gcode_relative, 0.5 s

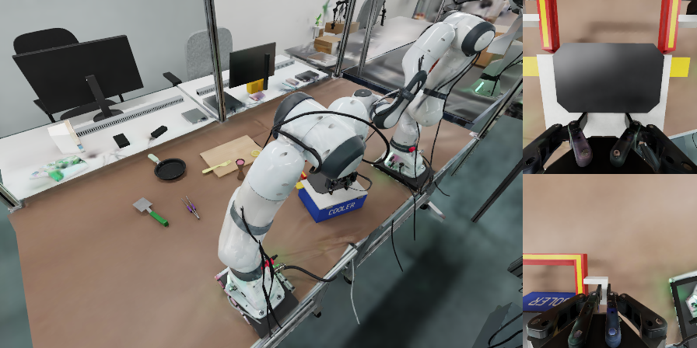R 148 -218 112, 1 4 -100, -32 -95 -4, 12. L 12 -10 109, -4 2 -100, -31 -95 -1, 75. Camera -352 753 964, 55 -46 -70, -64 -77 0

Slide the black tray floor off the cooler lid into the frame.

T1 G91 G1 X0.4 Y-0.2 Z0.0 A0.0 B0.0 C0.0 S0.1
T2 G91 G1 X17.6 Y-5.7 Z0.0
